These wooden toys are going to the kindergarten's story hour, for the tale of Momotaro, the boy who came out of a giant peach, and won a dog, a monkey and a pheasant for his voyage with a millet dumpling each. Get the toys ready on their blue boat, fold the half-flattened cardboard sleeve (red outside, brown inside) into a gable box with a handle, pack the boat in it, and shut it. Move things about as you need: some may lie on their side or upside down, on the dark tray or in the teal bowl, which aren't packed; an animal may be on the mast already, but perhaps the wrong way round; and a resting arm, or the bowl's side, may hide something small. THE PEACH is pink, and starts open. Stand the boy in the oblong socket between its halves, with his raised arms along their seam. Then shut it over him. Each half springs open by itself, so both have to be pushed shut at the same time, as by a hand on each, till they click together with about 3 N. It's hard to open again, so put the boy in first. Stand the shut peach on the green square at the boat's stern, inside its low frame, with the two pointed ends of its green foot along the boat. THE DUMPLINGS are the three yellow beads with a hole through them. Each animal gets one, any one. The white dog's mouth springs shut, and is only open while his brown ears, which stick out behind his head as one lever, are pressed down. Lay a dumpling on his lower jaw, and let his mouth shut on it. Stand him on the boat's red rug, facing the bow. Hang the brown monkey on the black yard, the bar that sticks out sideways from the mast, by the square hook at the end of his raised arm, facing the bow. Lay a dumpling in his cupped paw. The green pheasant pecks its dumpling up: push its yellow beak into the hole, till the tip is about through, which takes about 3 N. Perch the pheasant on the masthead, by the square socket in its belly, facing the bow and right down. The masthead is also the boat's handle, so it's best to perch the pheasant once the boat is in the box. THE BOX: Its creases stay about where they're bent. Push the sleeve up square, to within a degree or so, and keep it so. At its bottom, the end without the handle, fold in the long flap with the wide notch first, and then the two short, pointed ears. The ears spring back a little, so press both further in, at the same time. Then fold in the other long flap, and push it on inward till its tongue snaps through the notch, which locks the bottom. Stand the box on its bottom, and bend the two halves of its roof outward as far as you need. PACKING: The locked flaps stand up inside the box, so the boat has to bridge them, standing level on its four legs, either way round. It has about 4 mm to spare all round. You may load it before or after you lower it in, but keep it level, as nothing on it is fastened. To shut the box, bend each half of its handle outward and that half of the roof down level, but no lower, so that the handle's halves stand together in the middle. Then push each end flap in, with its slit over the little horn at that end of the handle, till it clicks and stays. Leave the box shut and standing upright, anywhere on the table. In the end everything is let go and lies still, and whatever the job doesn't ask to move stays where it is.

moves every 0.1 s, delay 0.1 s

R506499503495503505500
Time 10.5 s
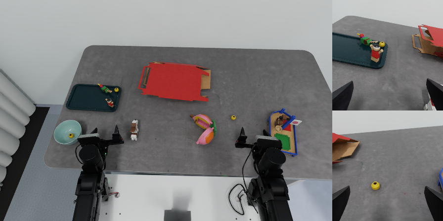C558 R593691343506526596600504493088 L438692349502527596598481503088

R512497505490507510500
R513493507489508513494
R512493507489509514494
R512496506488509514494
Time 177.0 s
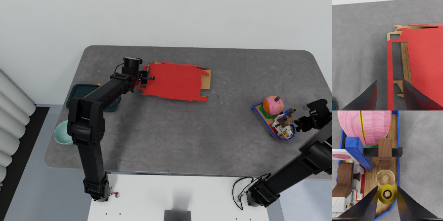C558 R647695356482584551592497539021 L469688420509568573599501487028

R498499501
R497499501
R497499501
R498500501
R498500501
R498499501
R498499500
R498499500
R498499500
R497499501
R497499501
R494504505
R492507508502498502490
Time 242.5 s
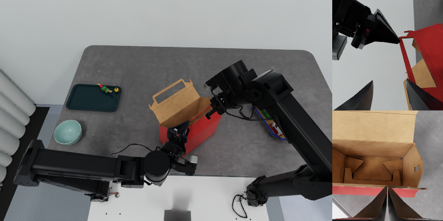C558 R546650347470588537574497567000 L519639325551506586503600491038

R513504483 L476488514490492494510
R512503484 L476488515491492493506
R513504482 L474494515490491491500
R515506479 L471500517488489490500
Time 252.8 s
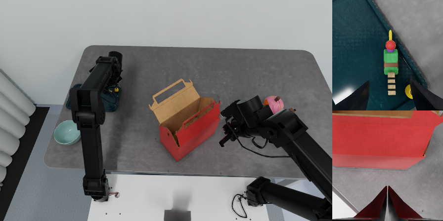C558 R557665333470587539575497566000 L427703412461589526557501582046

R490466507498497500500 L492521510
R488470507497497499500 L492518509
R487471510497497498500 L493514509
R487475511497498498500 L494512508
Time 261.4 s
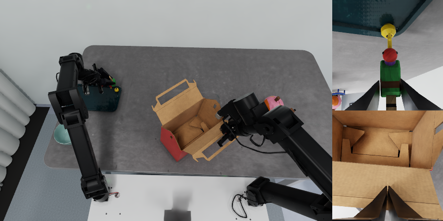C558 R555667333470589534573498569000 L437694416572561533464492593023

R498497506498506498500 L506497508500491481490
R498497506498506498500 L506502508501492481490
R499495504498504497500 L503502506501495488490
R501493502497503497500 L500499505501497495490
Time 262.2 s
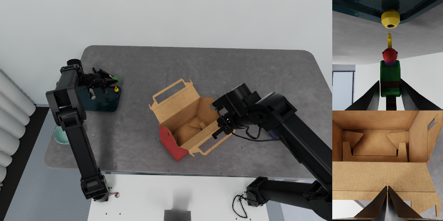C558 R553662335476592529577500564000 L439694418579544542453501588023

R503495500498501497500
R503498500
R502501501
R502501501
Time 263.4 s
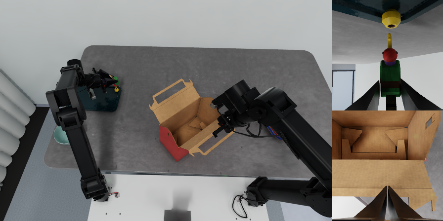C558 R554661335478594528577499564000 L439695418580544542453502588023

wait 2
R500506499 L498501501
R500511497500501500500 L497502501
R501512496 L497505501
R501511497 L498510501
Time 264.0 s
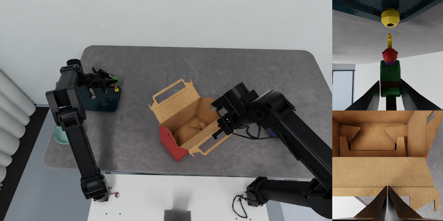C558 R554664334480594527578499563000 L438694418580544542453502588023

R501511497 L499512501
R501511497 L499512500
R500512499 L499512500
R498512501 L499512500
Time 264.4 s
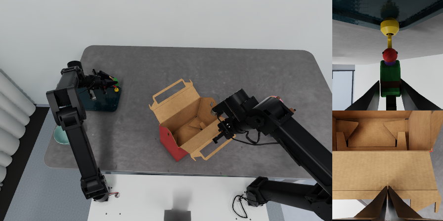C558 R555669332480594527578499563000 L438698418580544542453502588023

R497512503 L499513500499500501490
R497512504 L499514499498500501490
R497512504 L499514499
R496511505 L499513499497500502490
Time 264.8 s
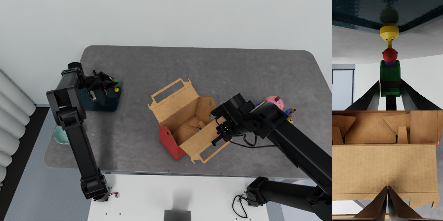C558 R555674333480594527578499563000 L438699418580542542453502588023

R496506504 L499512499497500502490
R497501503 L499510499498500502490
R498493500502500502500 L499508500
R499488498503500502500 L499508500
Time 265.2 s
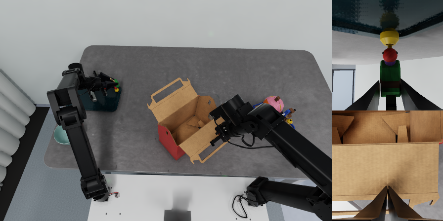C558 R555675333479594528578499563000 L438700418580543541453502588023

R500485497503500503500 L499508499
R501491498 L499508499
R500494498 L499508499
R500493498501500501500 L499508499
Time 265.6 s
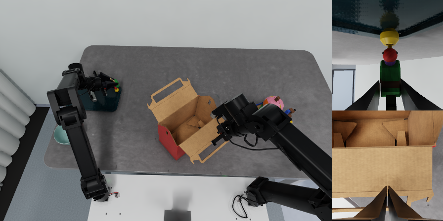C558 R555671333477592531578498563000 L438700418580543541453502588023

R500492497 L499508499498499502490
R500492497501500501500 L499507500
R501492498501500501500 L499504500
R501493498501500501500 L499504500
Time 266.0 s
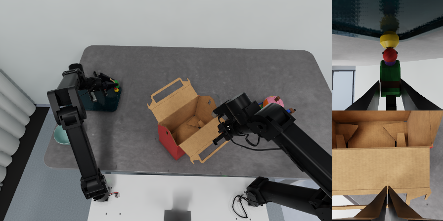C558 R555668333476591533578498563000 L438701418580544541453502588023

R500496499 L499504500
L499504500
L499504500
L499503500
L500503500
L499503500
L499503500
L500503500
L500503500
L499503500
L499503500
L499503500
L500503500
R512501505500508500514 L499493500
R524503510499516500506 L498482500500500500490
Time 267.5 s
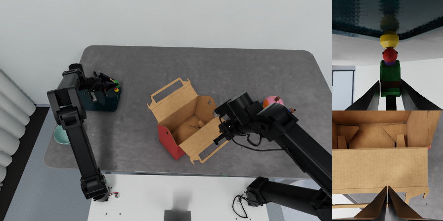C558 R556667333476591534580498560003 L438701418580544541453502588023

R531504513498521499505 L498474500
R531505513498522499500 L499467500503501498490
R530505512499522499500 L502475497508505504490
R531505512499522499500 L506486494512509510490
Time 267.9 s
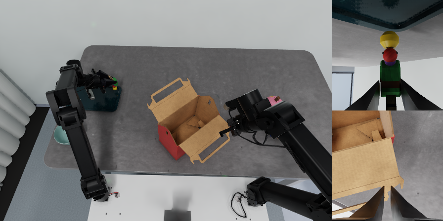C558 R567669337487592537593499536006 L437695418578547541454500589023

R531504513499522499506 L507494492514511513490
R531504513499522499506 L506496492514511514490
R531505513499522500507 L505496492514511514490
R531504514500522500505 L504496493515512515490
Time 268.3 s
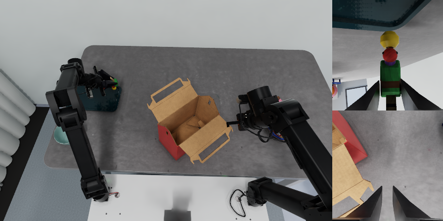C558 R578670341498593538600499509013 L439696414574556538467481592023

R530504514500522499506 L505496493515512514490
R530504514501522499500 L504496494515512514490
R531503515501522499505 L504495494515513514490
R532503515501522499500 L504495495515513515490
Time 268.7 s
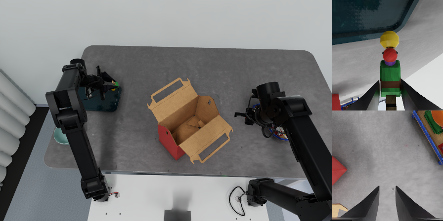C558 R588672345509593536598498481019 L440697411568564536486463592023

R532503514501522499506 L504496495514513515490
R532503514501522499500 L504496495514514514490
R532503514501522499506 L504496495514514514490
R532503514502522498500 L504496495514514514490
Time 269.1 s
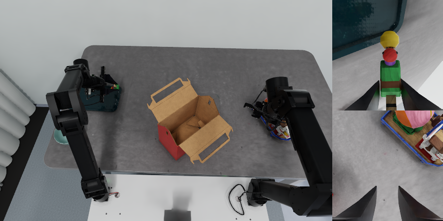C558 R599673350519593532589498454026 L441699408561571535509450586023

R533503513502522498505 L504495496514515515490
R533503513502523498500 L504495496513515515490
R533503513502523498506 L504495495513515514490
R533504513501523498500 L504495496513515514490
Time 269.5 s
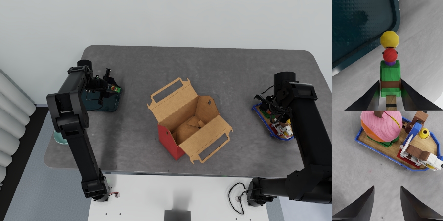C558 R610675355529592527573498431032 L442700404553578534533444576023

R533504513501523498506 L504495496513515514490
R533504512502523497500 L504495497513515514490
R533503511502522497505 L504496497512516514490
R534503511502522497500 L504495497512516515490
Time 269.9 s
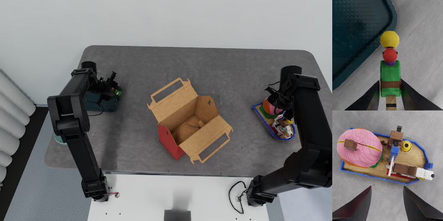C558 R621676360537591520551498414038 L443702401544583534556445562023

R522503507501515498500 L504495497511516515490
R510502501500507498500 L504495497511516514490
R503501499 L504496497511516514490
R503501499 L504496497511517514490
